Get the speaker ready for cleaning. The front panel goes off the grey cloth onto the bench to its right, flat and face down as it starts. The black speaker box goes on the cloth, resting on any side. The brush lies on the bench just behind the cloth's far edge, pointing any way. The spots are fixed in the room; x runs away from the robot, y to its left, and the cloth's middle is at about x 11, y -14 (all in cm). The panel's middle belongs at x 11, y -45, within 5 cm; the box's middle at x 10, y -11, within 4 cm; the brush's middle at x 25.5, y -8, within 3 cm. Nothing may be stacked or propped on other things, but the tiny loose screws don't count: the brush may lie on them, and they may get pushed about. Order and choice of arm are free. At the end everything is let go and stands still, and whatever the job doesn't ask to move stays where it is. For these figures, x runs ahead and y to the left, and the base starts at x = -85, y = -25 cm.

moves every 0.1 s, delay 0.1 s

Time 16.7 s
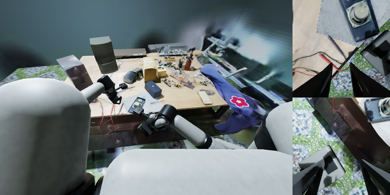C546 R496641324460588525553500585074e579600267 L450639371513597522568507427036e427567281

B517510493
B517510493
B517510494
B516510494
B516510494
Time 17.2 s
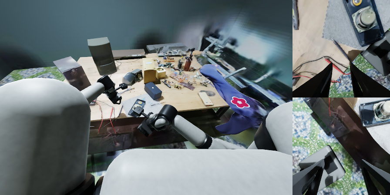C546 R496641324460588525553500585074e579600267 L450639371513597522568507427036e427567281

B516510494
B516510493
B516510493
B516510493
B517509494
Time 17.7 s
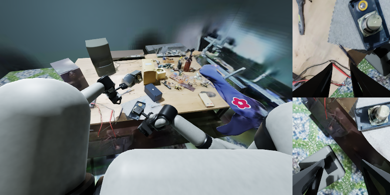C546 R496641324460588525553500585074e579600267 L450639371513597522568507427036e427567281

B517509494
B517509494
B516510494
B516510493
B516510493
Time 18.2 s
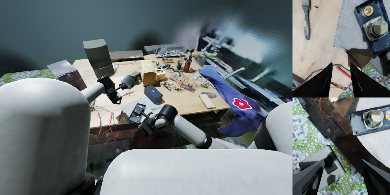C546 R496641324460588525553500585074e579600267 L450639371513597522568507427036e427567281

B516510493
B516510494
B516510494
B516510494
B517510494
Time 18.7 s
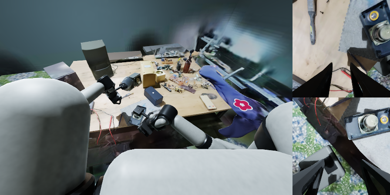C546 R496641324460588525553500585074e579600267 L450639371513597522568507427036e427567281

B517510494
B517510493
B516509493
B516509493
B516509494
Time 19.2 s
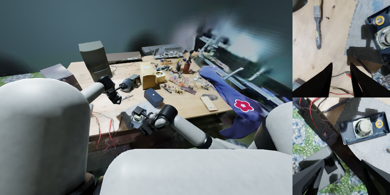C546 R496641324460588525553500585074e579600267 L450639371513597522568507427036e427567281

B516510494
B516510494
B516510494
B516510493
B516510493
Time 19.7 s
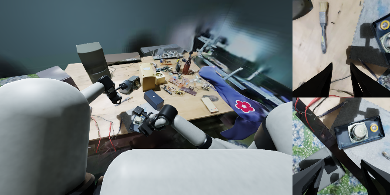C546 R496641324460588525553500585074e579600267 L450639371513597522568507427036e427567281

B516510493
B517510494
B517510494
B517510494
B516510494
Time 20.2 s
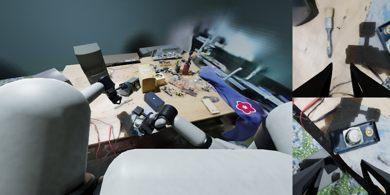C546 R496641324460588525553500585074e579600267 L450639371513597522568507427036e427567281

B516510494
B516510494
B516509493
B516509493
B516509493
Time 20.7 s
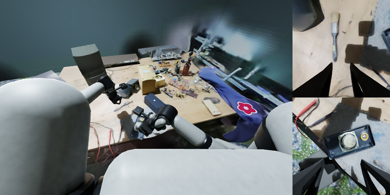C546 R496641324460588525553500585074e579600267 L450639371513597522568507427036e427567281

B516510494
B516510494
B516510494
B512508496
B508505497
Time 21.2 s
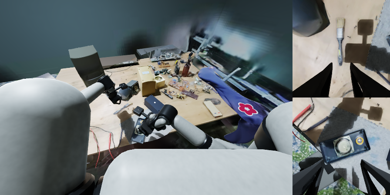C546 R496641324460588525553500585074e579600267 L450639371513597522568507427036e427567281

hold
hold
hold
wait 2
R498504501 L501507500
R497509502 L501516500
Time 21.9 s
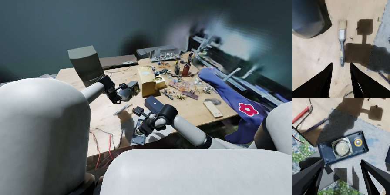C546 R496642324460588525553500585074e578600267 L450639371513597521568507427036e427568281

R495516503 L502529502
R491519504 L505540501
R492517503 L506536501
R492511502 L506526502
R494504500e498496506 L504511503
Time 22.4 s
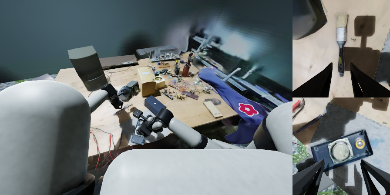C546 R495650326461588526554500584074e577600268 L451654371513597520568506427036e432574283

R496500499e500496505 L502502502
R499497501 L501499502
R500498502 L501499502
R500498502 L501498502
R501498502
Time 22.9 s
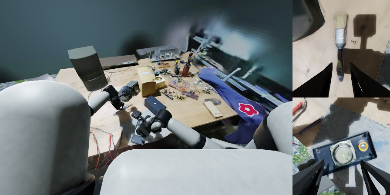C546 R493651326459588524553501585074e576600269 L452656372513597521568506427036e434575283

R501498502
R500498501
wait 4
R498501501 L500501500
R497504502 L500502501
R498507501 L501504501
R496505501 L500505500
R496503500 L500503500
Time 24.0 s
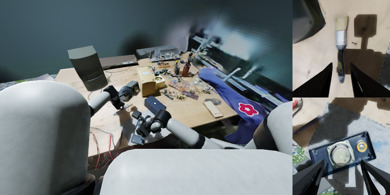C546 R493653327460588526554500584074e576600269 L452657372513597521568507427036e434575284

R496504500 L500503500
R495505501 L500504500
R495506500 L501505500
R495504500 L501505500499499500500
R495504500 L501506500
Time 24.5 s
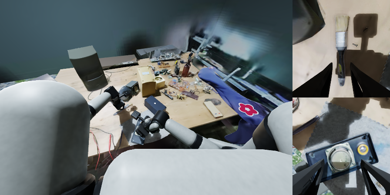C546 R492656328460588526554499584074e574600270 L452658373512597521568507427036e436576284

R495505500 L501506501
R496504499 L500504502
R496503499 L500505502
R496502499 L501506502
R496502499 L501505501
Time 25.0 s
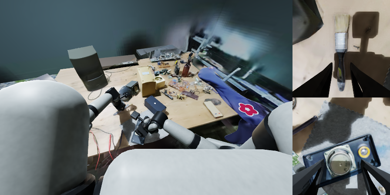C546 R491658329460588526554499584074e573600270 L453662374512597521568507427036e438577286

R497500498 L501503500
R498500498 L499502500
R498499498e501496504 L499503500
R498499498 L500504499
L500504499
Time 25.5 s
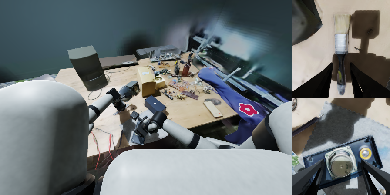C546 R490658329460588525553500585074e573600271 L453663374512597521568507427036e440578286

L499504499
L499505498
L500505498
L500505498
L500505498
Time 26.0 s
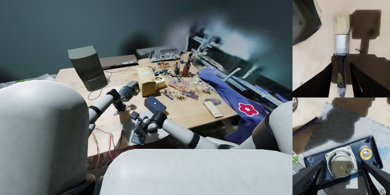C546 R490659329460588525553500584074e573600271 L453665375512597521568507427036e440579287

R500500500 L500500500
R500500500
hold
hold
R500499500500500500460 L500501499500500500464
